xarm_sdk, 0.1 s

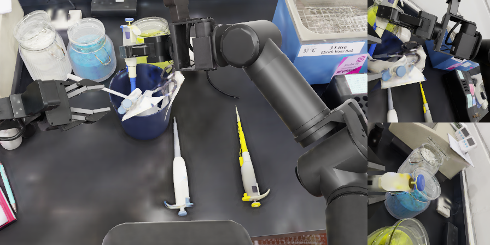R 615 100 170, 37 77 -52, 60 -62 -50, 35. L 455 152 205, 46 -78 -43, -86 -26 -45, 41. Camera 6 -1 864, 52 -2 -86, -1 -100 2
right.set_servo_cartesian([614.5, 100.4, 169.7, -136.0, -44.0, 10.4])
right.set_gripper_position(278)
left.set_servo_cartesian([455.1, 151.8, 204.7, -133.8, -51.8, -112.5])
left.set_gripper_position(323)

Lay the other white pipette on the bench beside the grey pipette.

right.set_servo_cartesian([616.1, 104.3, 166.9, -136.1, -44.1, 10.5])
right.set_gripper_position(283)
left.set_servo_cartesian([462.2, 150.5, 208.1, -135.9, -46.5, -118.0])
left.set_gripper_position(332)
